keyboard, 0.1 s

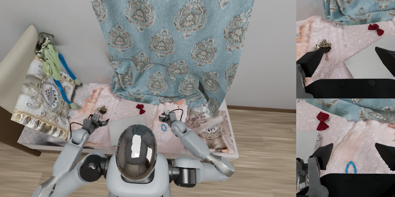R 168 1213 609, -21 71 67, 95 -1 30, 85. L -329 1154 558, 27 59 76, 94 0 -34, 98. Camera 1390, 2 84 54, 100 -3 0

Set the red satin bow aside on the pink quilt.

R> a11 f5 w7 k1 x5
